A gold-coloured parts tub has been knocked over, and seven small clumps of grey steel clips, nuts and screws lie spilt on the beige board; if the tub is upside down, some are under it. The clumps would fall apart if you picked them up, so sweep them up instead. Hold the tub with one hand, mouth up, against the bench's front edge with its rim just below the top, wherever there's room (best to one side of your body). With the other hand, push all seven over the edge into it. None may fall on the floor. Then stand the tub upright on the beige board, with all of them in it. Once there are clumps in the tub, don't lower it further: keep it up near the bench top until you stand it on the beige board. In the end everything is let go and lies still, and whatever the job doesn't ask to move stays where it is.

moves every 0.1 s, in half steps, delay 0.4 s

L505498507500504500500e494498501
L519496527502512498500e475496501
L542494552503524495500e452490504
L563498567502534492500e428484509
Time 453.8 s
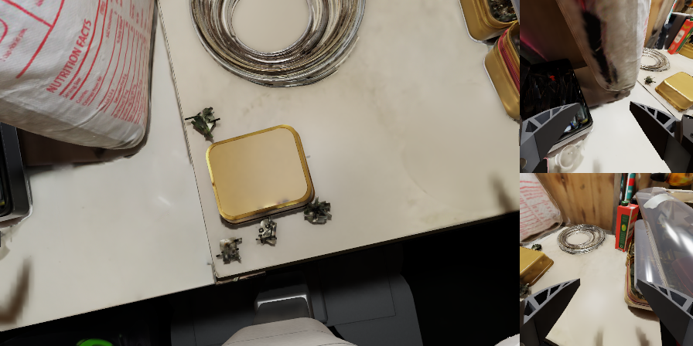C582 R593660284459560569586499551090e608588169 L388659249518560577598499478090e438638154

L582502572498542489500e411474513
L597512563492546488500e400464519
L605526546487548487500e392454523
L603540523478548487500e393444529
L593554496472542490500e398436535
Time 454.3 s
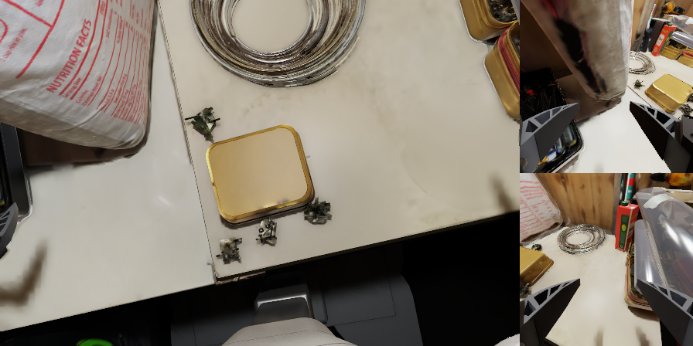C582 R593660284459560569586499551090e608588169 L398658259535558574592494460090e427635155

L576560474467536493500e408432537
L555566455464530494500e420430537
L535564446464522498500e432432538
L516556446467516501500e447440533
L504542454475512503500e463454527
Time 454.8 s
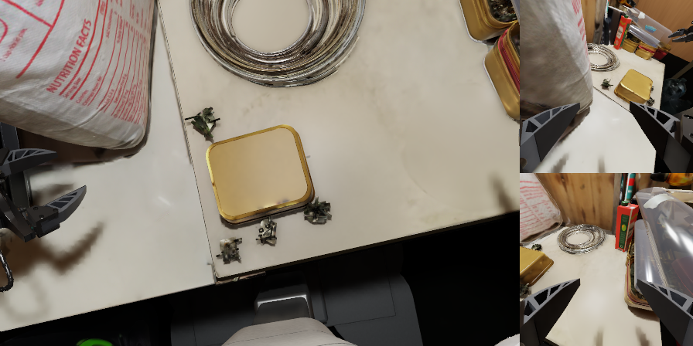C582 R593660284459560569586499551090e608588169 L423666266566560545569475432090e403623162

L496526472485506503500e478472516
L496510489494502501500e490488506
hold
hold
hold
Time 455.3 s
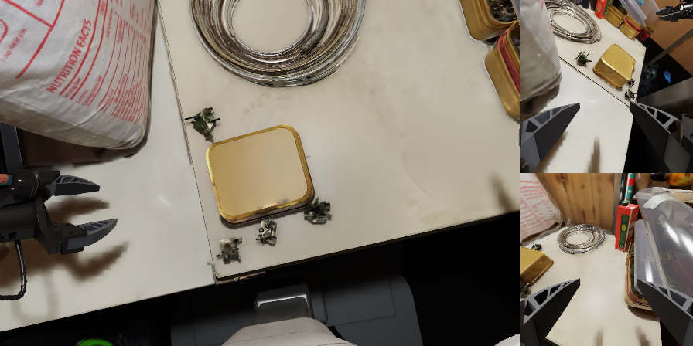C582 R593660284459560569586499551090e608588169 L430679255573567517557456431090e389610169

hold
L502500500e500500500
L509504504502502500500e499502504
L517508508506506501500e498502510
L526508514508508502500e497504516
L533510518508510502500e495506521
L540512521510512502500e494506525
L544514524514514503500e493506529
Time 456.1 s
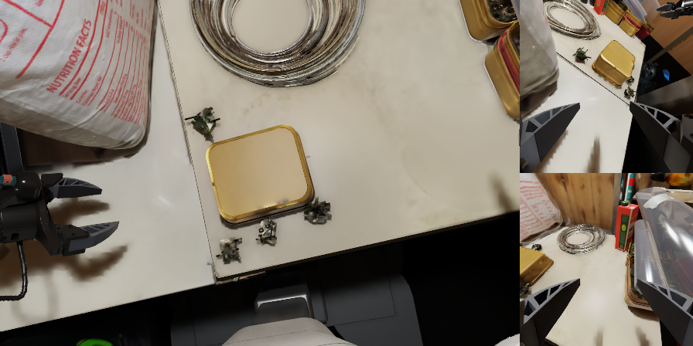C582 R593660284459560569586499551090e608588169 L431681254573567516556455430090e388609171

L546514525516514502500e493504531
L548514525516514502500e492502535
L550512523516516503500e491500539
L550510523516516503500e491498541
L549510521518516504500e491496539
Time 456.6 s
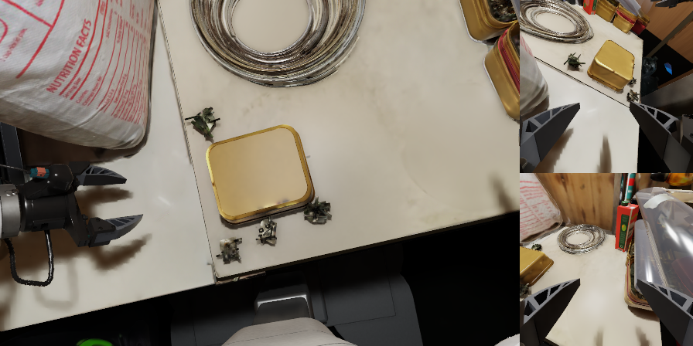C582 R593660284459560569586499551090e608588169 L440684259573567514549463421090e387610176

L545510518518516504500e491492539
L542510515518514504500e491490539
L534508514516512503500e492486537
L531508509516512503500e491484533
L525506508516512503500e491482531
